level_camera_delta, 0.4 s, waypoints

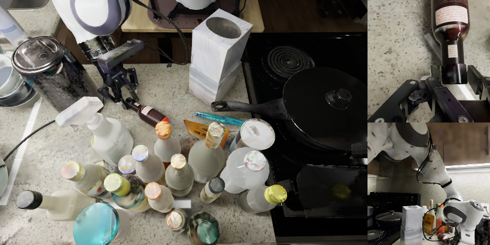R -176 562 354, 33 84 -44, -55 -20 -81, 45. Camera 592, 0 90 45, 100 0 0

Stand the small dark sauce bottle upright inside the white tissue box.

R499501500500500501501
